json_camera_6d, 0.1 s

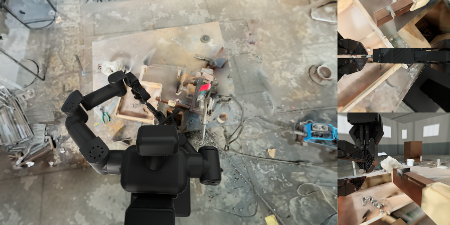R -142 -45 1145, -64 -61 46, 16 48 86, 32. L -174 -75 1159, 16 48 86, -74 63 -22, 7. Camera 1254, 1 -30 -95
{"right": {"position": [-0.142, -0.045, 1.145], "rotation": [0.748, -0.629, 0.210, 0.159, 0.477, 0.864], "gripper": 0.032}, "left": {"position": [-0.174, -0.075, 1.159], "rotation": [0.649, 0.610, -0.456, -0.745, 0.631, -0.216], "gripper": 0.007}}

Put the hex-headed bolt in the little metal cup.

{"right": {"position": [-0.146, -0.049, 1.148], "rotation": [0.748, -0.630, 0.207, 0.160, 0.475, 0.865], "gripper": 0.034}, "left": {"position": [-0.171, -0.072, 1.158], "rotation": [0.647, 0.609, -0.458, -0.746, 0.630, -0.217], "gripper": 0.000}}
